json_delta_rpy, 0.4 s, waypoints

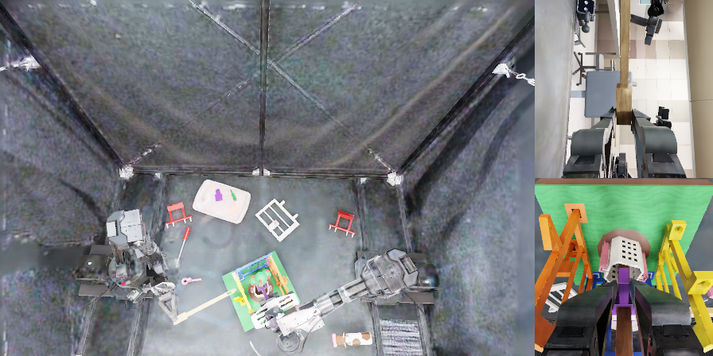R -99 -30 136, 34 18 -92, -46 89 0, 10. L -164 269 127, -90 -44 -1, -1 0 100, 16. Camera -197 -1 1249, 44 -2 -90, 2 -100 3

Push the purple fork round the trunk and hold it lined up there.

{"right": {"position": {"x": 0.0, "y": -0.1, "z": -0.1}, "grip": 0.00}, "left": {"position": {"x": 6.1, "y": -8.5, "z": 0.5}, "rotation": {"roll": 0.0, "pitch": -0.1, "yaw": 0.1}, "grip": 0.00}}
